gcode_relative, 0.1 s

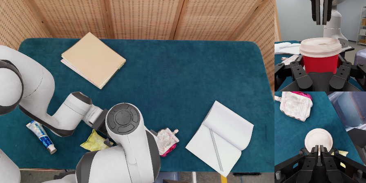R 224 17 178, 0 0 -100, -89 46 0, 6. L 224 16 87, -46 -89 -3, -89 46 0, 67. Camera 143 -20 861, 37 4 -93, 10 -99 0

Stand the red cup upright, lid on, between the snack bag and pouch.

T1 G91 G1 X0.0 Y0.0 Z0.0 A0.0 B0.0 C0.0 S5.6
T2 G91 G1 X0.0 Y0.0 Z0.0 A0.0 B0.0 C0.0 S67.0
